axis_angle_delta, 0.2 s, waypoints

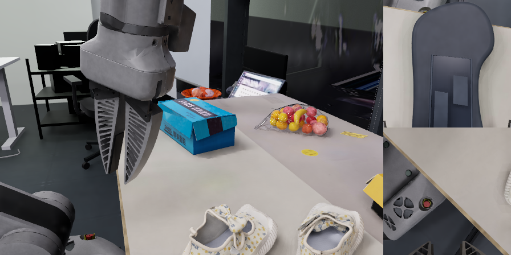R 336 -336 171, -16 13 -98, 77 -61 -21, 23. L 362 390 80, -14 -5 -99, -31 95 0, 103. Camera 372 -697 358, 14 93 -35, 99 -15 0

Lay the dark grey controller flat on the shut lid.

right position: -0.5 -0.2 0.2; rotation: -0.52 0.85 0.04 0.5; gripper: 2.4
left position: 0.0 0.0 0.0; rotation: 0.67 -0.50 0.55 0.1; gripper: 10.4
